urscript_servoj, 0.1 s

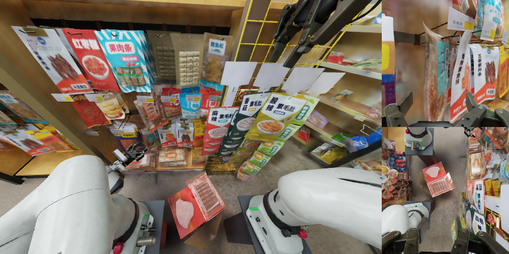R joints 2 -44 9 -109 16 65 -77, 218 -159 1163, -3 15 -99, 100 5 -2, 49. L joints -59 -100 137 -127 -16 143 150, 454 392 520, 76 -65 7, -65 -76 2, 88. Camera -61 72 1217, 72 -6 -70, -5 -100 3
servoj([0.0357, -0.7668, 0.1615, -1.8961, 0.2765, 1.1416, -1.3455]) # right
rq_move(112) # right
servoj([-1.0328, -1.7458, 2.3892, -2.2167, -0.2849, 2.5045, 2.6159]) # left
rq_move(0) # left

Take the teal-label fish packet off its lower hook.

servoj([0.0364, -0.8001, 0.1618, -1.9289, 0.3025, 1.1672, -1.3341]) # right
rq_move(110) # right
servoj([-1.0273, -1.7528, 2.3774, -2.2218, -0.3111, 2.5186, 2.6466]) # left
